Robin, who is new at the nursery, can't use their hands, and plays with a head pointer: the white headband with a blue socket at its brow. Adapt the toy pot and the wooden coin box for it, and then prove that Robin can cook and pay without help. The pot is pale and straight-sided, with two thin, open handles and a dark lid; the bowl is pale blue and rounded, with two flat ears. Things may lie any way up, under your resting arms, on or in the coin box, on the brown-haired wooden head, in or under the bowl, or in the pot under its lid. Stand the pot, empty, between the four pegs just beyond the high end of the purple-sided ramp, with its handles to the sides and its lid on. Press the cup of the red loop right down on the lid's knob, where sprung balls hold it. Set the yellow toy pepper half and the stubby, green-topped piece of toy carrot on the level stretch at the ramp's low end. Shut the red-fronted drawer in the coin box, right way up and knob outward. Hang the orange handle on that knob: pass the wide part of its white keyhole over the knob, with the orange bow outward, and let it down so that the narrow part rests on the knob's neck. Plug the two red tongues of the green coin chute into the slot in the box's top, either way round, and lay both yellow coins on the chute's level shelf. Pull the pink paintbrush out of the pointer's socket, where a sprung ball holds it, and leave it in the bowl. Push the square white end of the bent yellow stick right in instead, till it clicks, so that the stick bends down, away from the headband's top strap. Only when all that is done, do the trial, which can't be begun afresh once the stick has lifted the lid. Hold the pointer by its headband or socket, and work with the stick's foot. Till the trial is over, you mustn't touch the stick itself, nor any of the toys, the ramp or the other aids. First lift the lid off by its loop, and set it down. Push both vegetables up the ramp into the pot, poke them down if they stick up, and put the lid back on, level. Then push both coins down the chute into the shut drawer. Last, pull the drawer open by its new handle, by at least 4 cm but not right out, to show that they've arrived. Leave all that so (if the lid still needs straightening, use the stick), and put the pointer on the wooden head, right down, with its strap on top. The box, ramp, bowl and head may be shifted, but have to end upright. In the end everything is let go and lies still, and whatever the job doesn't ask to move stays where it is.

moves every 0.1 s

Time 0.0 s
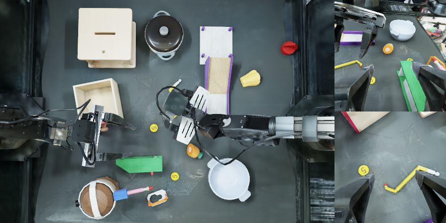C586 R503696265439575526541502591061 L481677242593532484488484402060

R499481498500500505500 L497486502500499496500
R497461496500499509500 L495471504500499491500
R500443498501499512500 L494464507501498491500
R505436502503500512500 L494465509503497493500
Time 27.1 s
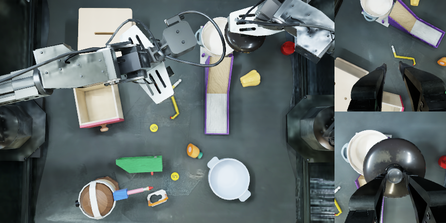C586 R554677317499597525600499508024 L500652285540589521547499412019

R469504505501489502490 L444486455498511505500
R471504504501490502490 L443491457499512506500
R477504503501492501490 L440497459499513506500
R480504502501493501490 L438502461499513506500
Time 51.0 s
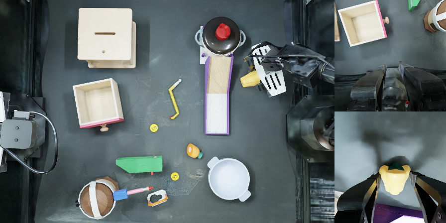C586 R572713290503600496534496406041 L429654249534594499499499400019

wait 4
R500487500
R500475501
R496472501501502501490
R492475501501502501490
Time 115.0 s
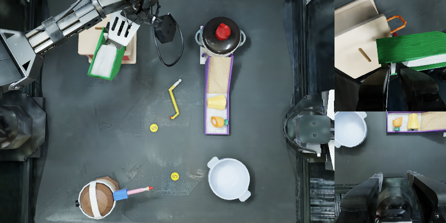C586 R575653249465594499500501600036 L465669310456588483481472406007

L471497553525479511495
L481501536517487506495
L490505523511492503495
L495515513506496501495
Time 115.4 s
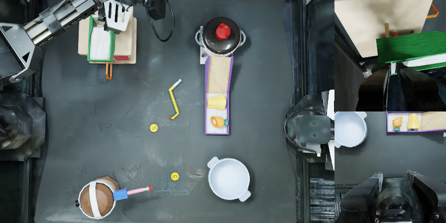C586 R575653249465594499500501600036 L459671321450586492497489401007

L497524507503498500495
L497518506
L498508504
L497501505
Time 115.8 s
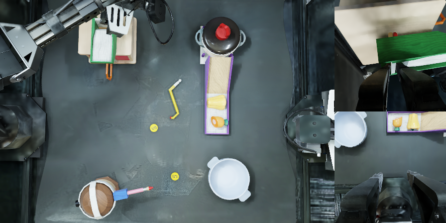C586 R575653249465594499500501600036 L459676321450586492497490401007

L497500505
L498499505
L497498505
L498498505
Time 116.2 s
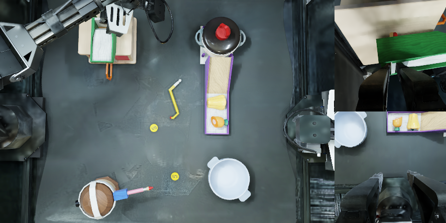C586 R575653249465594499500501600036 L459676322450587492498490401007

L499498503
L500498501
hold
L500498501
L499499501
L497500501
L498499501
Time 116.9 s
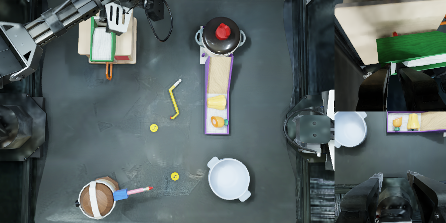C586 R575653249465594499500501600036 L458677323450587493499491400007

L498498500
L499498500
L499497500
L499497499
L499498499
L499498499
hold
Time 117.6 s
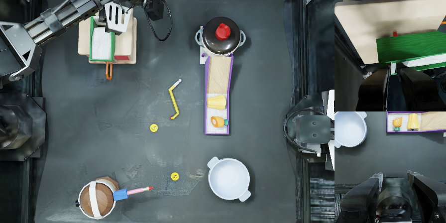C586 R575653249465594499500501600036 L458676323450587493499491400007

hold
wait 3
L500501500
L499502500
L500502499499500501495
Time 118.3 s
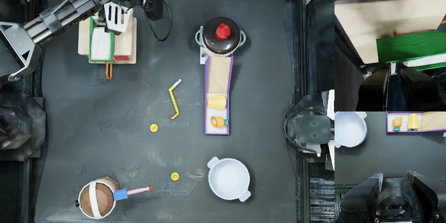C586 R575653249465594499500501600036 L458676323450586493499491400007

L500502499498501501495
L500504499
L500505501
L501507500
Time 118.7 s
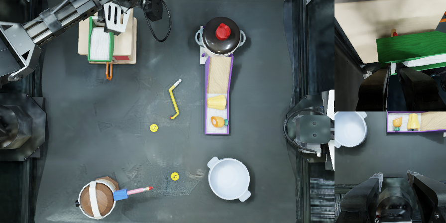C586 R575653249465594499500501600036 L457676323450586492498490401007

L501508500
L502509500
L502509500500499500495
L502510500
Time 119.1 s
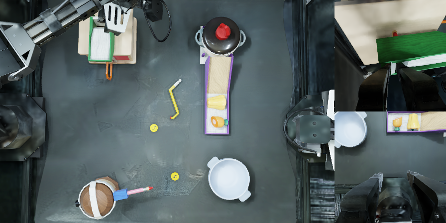C586 R575653249465594499500501600036 L458677323450586493498490401007

L502511500
L502510499
L501509500
L501508499
L501509500
L502508499
L501507499
L501507500
L501506500
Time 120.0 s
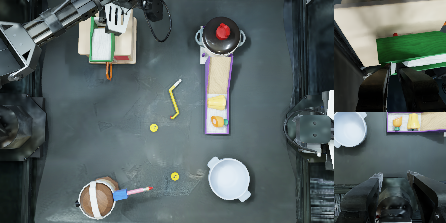C586 R575653249465594499500501600036 L458678323450587492498490400007

L501505500
L501504500
L501502500
hold
hold
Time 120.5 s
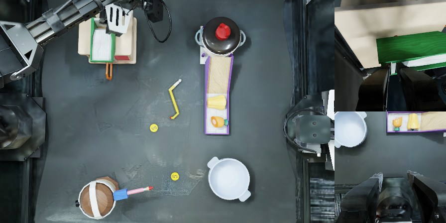C586 R575653249465594499500501600036 L458679323450586492499490401007

hold
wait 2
L500500500500500500514
L500500500500500500509
L500499500500500500506
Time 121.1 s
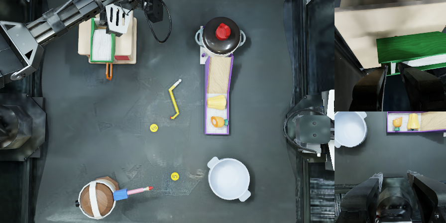C586 R575653249465594499500501600036 L458680323450586492499490401016

hold
L505491501
L510483501500501499500
L516473502
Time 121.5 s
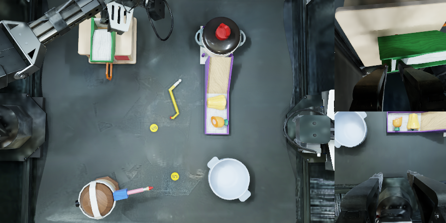C586 R575653249465594499500501600036 L459677324450586491500489401016

L520467501
L513477500
L508487497
L505494497
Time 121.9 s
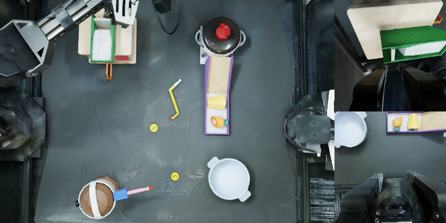C586 R575653249465594499500501600036 L463671324450586491500489401016

L503495498
L503496498
L504495497
L503496498
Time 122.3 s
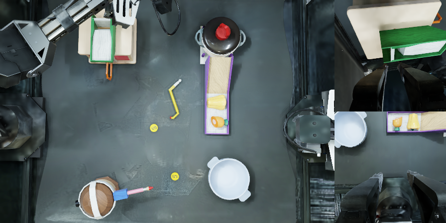C586 R575653249465594499500501600036 L463670324450586491499489401016

L502497498
hold
hold
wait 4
L512505490500506497523
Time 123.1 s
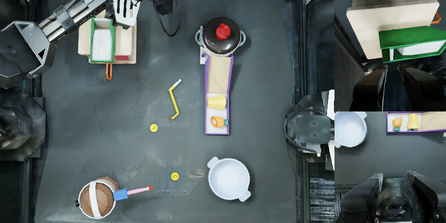C586 R575653249465594499500501600036 L464670324450586492498490401020

L523512479500511494523
L536519462500518491513
L542522451499521489500
L543524441498522487500
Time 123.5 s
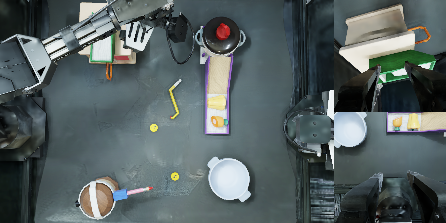C586 R575653249465594499500501600036 L476677312459591501477491403038

L539525437497522487500
L534524434497521486500
L529524432496520487500
L523523429495519487500
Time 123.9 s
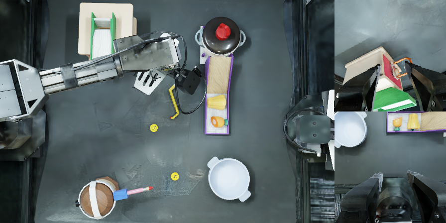C586 R575653249465594499500501600036 L488686289476597506451494413038

L518523427495518487500
L511523427494517488500
L507523425494517488500
L501520436494514490500
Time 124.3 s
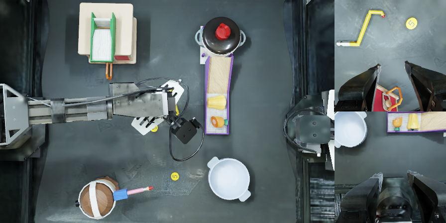C586 R575653249465594499500501600036 L493693263492600504432498426038

L498519446495511492500
L497517465496507494500
L496518478497504497500
L497523489
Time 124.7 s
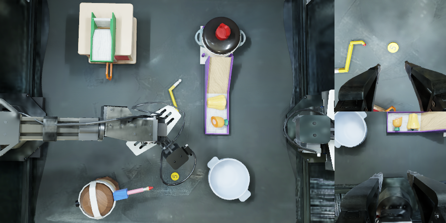C586 R575653249465594499500501600036 L493699251500600501426500433038

L497529495
L497523497
L496517497
L496511498
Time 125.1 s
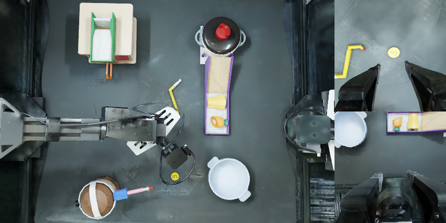C586 R575653249465594499500501600036 L493702251502600500426501433038

L496510498
L495511498
L496510498
L497507499
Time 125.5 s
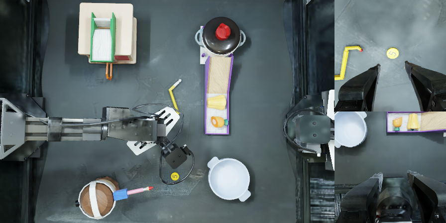C586 R575653249465594499500501600036 L492704251500600500426500433038

L497505499
L498503500
hold
hold
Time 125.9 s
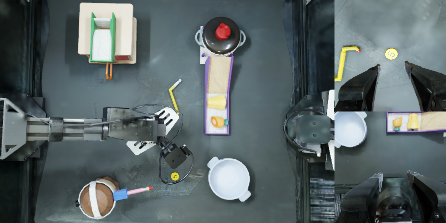C586 R575653249465594499500501600036 L492705251499600500426499433038

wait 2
L500510501
L499521504
L498524505500499499500
L498521504
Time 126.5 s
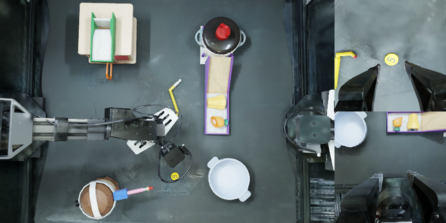C586 R575653249465594499500501600036 L491711251500600500425500433038

L500517503
L499514503
L500508503
L500506504
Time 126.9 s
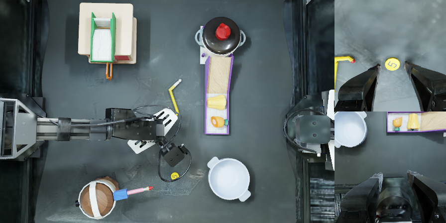C586 R575653249465594499500501600036 L492714251501600500425500433038

L498507503
L498507503
L498506504
L498506503
L499506504
L499507504
L498506503
L497507504
L498506503
L499506504
L498506503
L498506503
L498506504501499501462
L498506504500499501462
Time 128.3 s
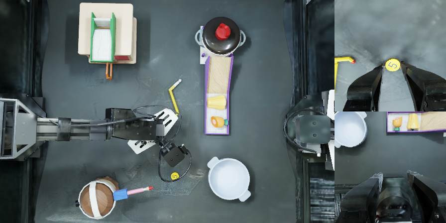C586 R575653249465594499500501600036 L492714250501600499425500433024

L498506504501499502476
L498506504501499502477
L498506504501499501477
L497506504500499501477
L497507504
L498507504
L497507504
L498506504
L498506504
L497507504
L497507504
L498506504
L498506504
L498493504
L498480504
L498474508501498501490
L503467511501497499490
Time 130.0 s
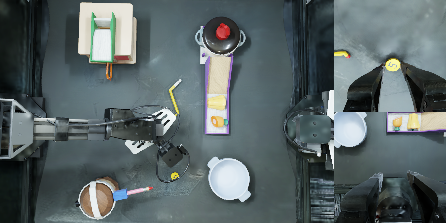C586 R575653249465594499500501600036 L489711251497600500425497434024

L506463524500492497490
L505460536500488497490
L501454551500483497490
L497449561501481497490
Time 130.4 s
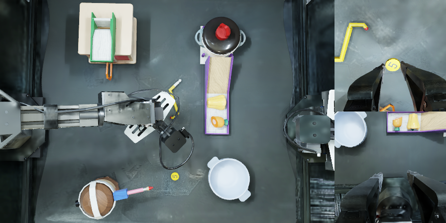C586 R575653249465594499500501600036 L489700262497600499434497425024

L491447564501479497490
L487445565502479497490
L480448564502479498490
L475450563502479498490
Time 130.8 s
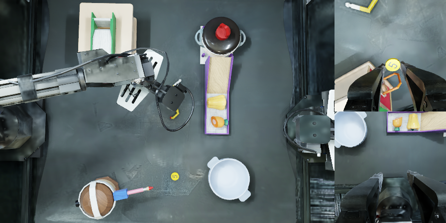C586 R575653249465594499500501600036 L483685283496600500454498411024

L468455563501478498490
L464457562502477498490
L462461557502477498490
L461464552502479498490
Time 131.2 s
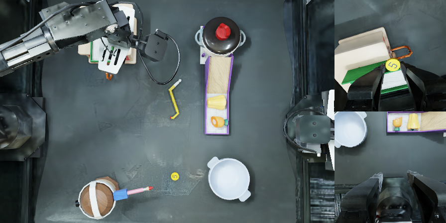C586 R575653249465594499500501600036 L470674302495600499478498403024

L467471540502483498490
L471478532502486498490
L482487520502490498490
L488494514502493499490
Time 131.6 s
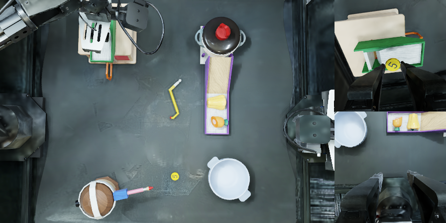C586 R575653249465594499500501600036 L461669311496600499492499400024

L494507507502496499490
L496517505501497499490
L497513504
L497505504
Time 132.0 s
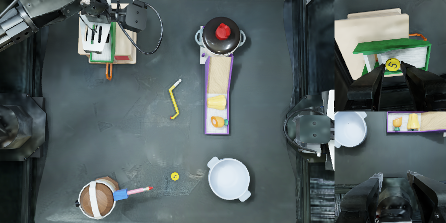C586 R575653249465594499500501600036 L461673312497600500493500400024

L497500504
L497499504
L497499504
L497498503
